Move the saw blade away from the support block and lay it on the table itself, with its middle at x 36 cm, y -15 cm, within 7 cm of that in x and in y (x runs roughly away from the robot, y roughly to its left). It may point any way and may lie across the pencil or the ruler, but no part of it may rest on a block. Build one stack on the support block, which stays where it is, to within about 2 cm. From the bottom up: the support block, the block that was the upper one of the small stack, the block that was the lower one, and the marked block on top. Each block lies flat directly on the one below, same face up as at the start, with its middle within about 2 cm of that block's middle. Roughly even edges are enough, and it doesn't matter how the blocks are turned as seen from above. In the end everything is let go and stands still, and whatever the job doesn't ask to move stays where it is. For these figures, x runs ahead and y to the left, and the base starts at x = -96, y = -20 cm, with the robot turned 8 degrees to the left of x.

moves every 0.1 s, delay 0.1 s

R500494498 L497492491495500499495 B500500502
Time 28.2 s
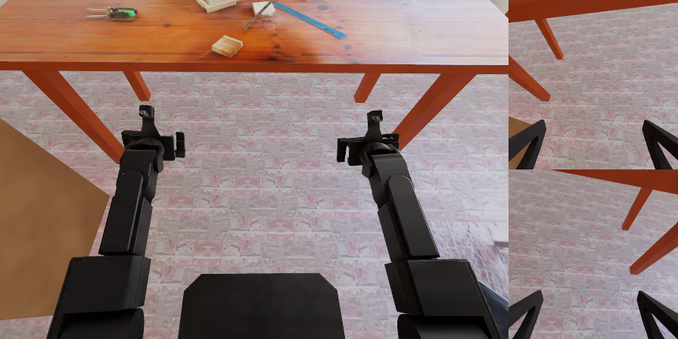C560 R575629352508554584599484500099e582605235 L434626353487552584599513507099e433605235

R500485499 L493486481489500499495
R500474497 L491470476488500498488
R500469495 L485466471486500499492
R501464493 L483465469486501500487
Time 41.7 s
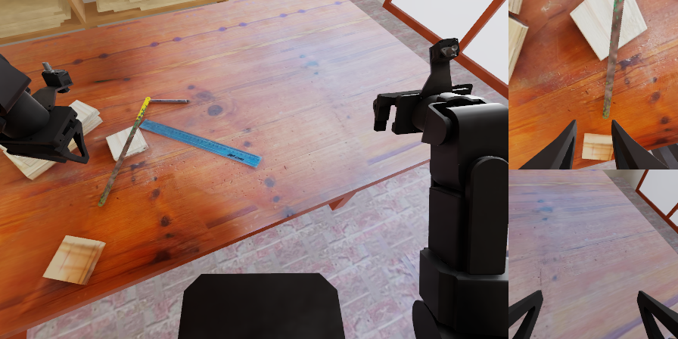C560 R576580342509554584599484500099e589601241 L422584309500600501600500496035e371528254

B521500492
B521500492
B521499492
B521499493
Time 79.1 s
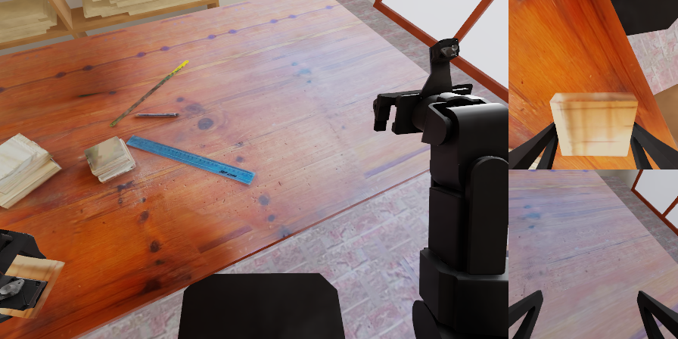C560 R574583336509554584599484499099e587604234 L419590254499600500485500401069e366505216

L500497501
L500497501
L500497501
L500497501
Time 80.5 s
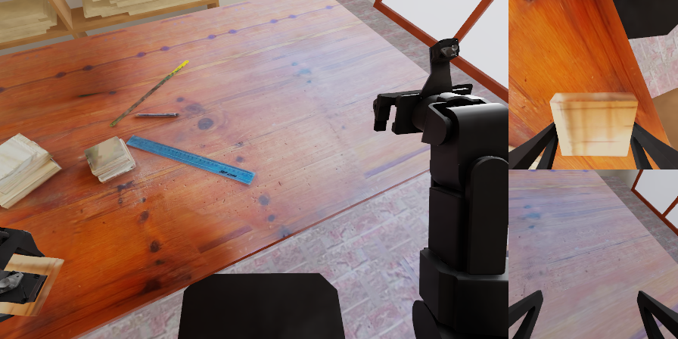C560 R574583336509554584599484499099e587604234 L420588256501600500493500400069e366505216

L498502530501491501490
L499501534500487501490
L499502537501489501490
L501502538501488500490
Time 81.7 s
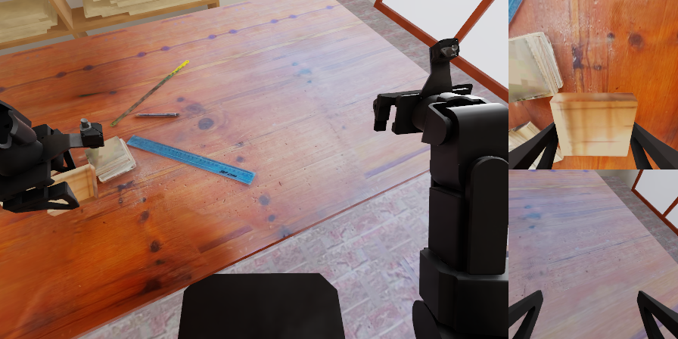C560 R574583336509554584599484499099e587604234 L422589294501600500546500411069e367513245

L501501537501491501490
L500501536500493501490
L501501536500494500490
L500501527501496500490
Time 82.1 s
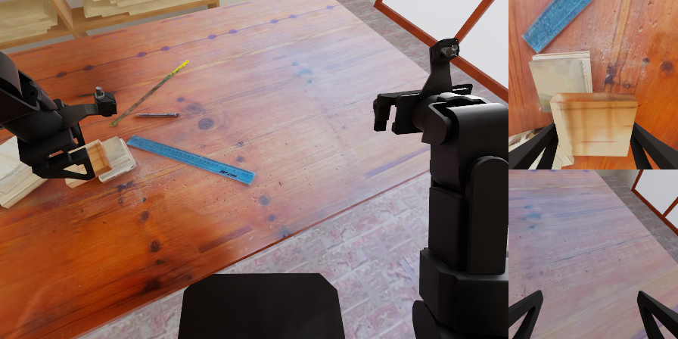C560 R574583336509554584599484499099e587604234 L423589307501600500554500416069e370515253

L498505520
L498509516
L499510515
L500511511
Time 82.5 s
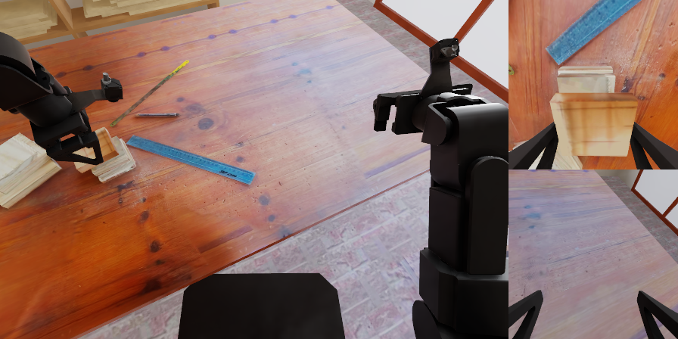C560 R574583336509554584599484499099e587604234 L423590313501600501556500417069e371516258

L498509508
L498510503
L498512501
L499514500e504498508
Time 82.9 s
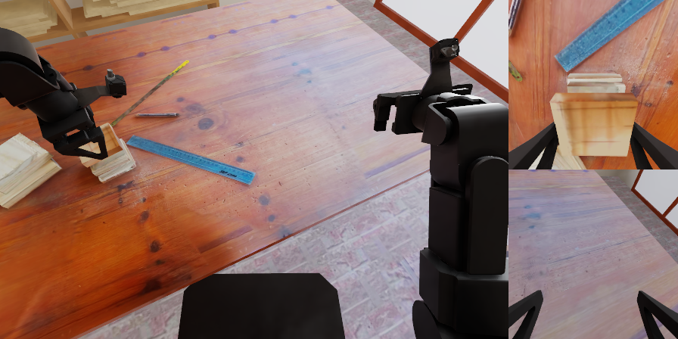C560 R574583336509554584599484499099e587604234 L423591315501600502556501417069e372517260

L499513500e504497509
L497510501
L498505503
L498504504
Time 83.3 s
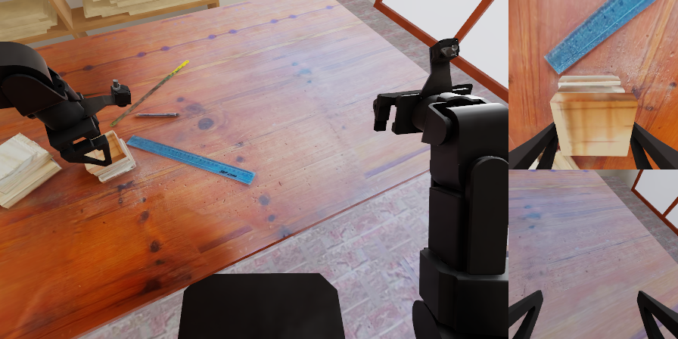C560 R574583336509554584599484499099e587604234 L424595314501600501556500417069e373516261

L499503503
L499503503
L499503503500500502520
L499503503500500502520
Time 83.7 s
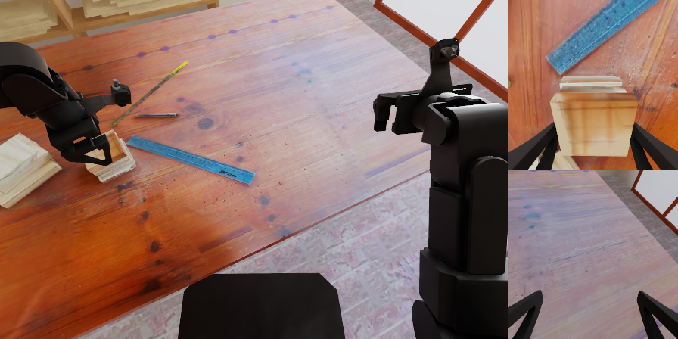C560 R574583336509554584599484499099e587604234 L424595315501600501556501417071e373516262

L499503501500500501516
L498502500
L498502499
hold
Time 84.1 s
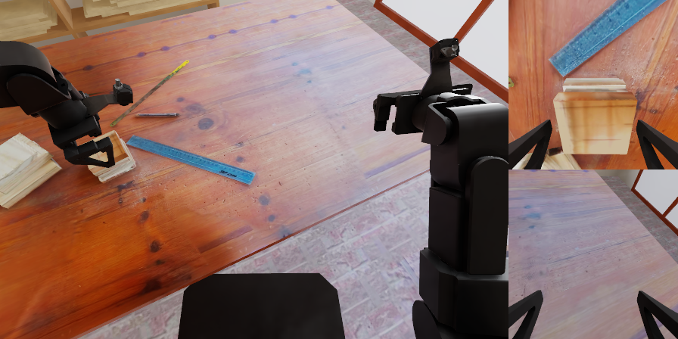C560 R574583336509554584599484499099e587604234 L423595315500600502556501417087e373516262

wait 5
L499486499500500500506
L499472499500500500506
L497457498501500498508
L493450495502501498505
L486451492502500498506
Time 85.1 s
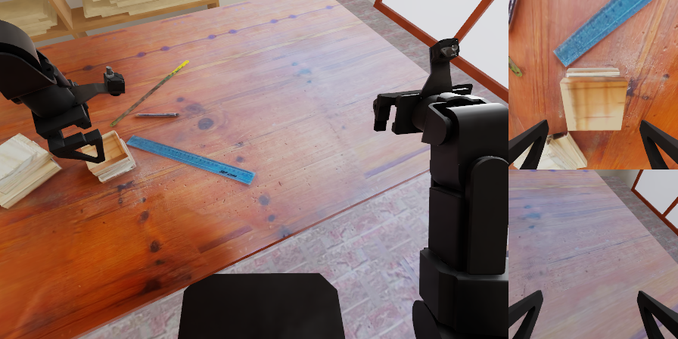C560 R574583336509554584599484499099e587604234 L421584314499600499556500417096e372513258

L485454490
L490472493
L498487498
L503497498
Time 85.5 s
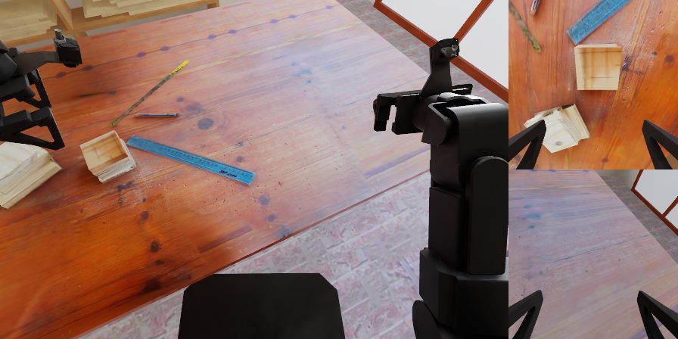C560 R574583336509554584599484499099e587604234 L416573311499600500556501417099e369509251

L504497498
L503497498
L503498498
L503498498
L502498499
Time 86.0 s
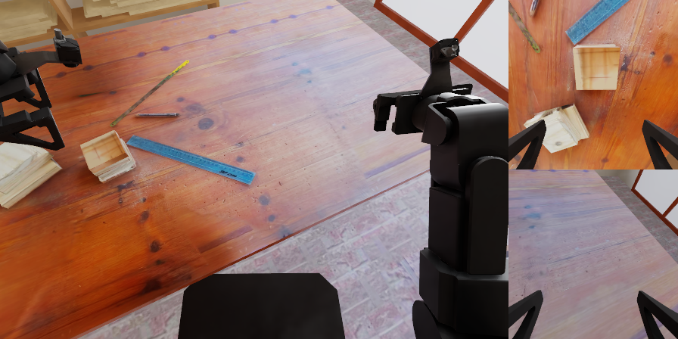C560 R574583336509554584599484499099e587604234 L417573311500600501556501417099e369509251

hold
hold
hold
hold
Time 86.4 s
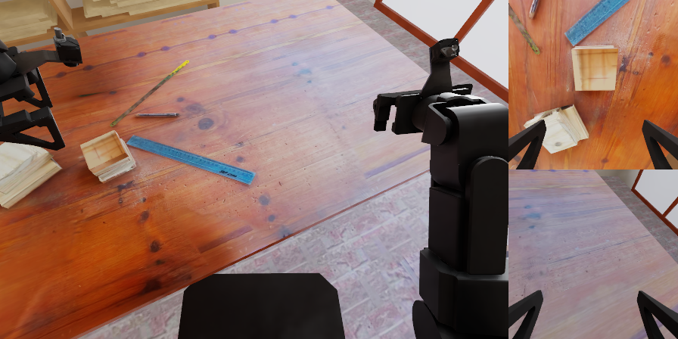C560 R574583336509554584599484499099e587604234 L417572311500600501555500417099e369509251

hold
hold
hold
hold
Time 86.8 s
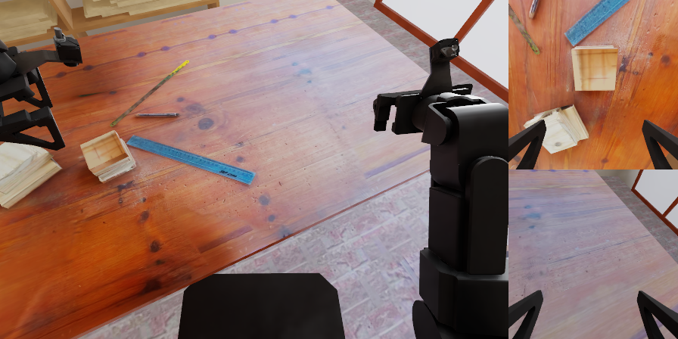C560 R574583336509554584599484499099e587604234 L417572311500600501555500417099e369509251

hold
hold
hold
hold
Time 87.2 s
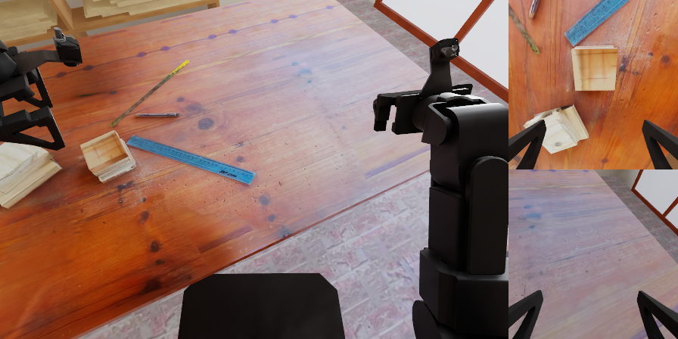C560 R574583336509554584599484499099e587604234 L417572311500600501555500417099e369509250

hold
hold
hold
hold
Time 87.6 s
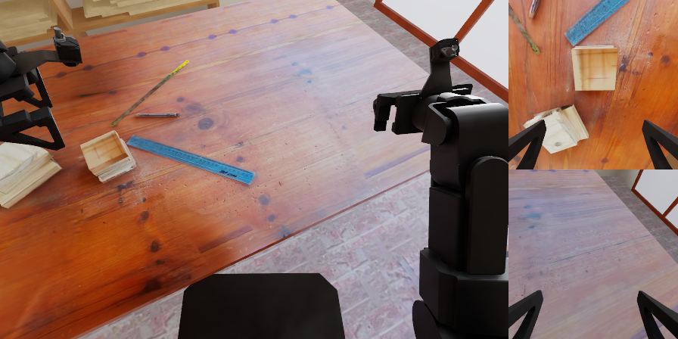C560 R574583336509554584599484499099e587604234 L417572311500600501555500417099e369509250

done
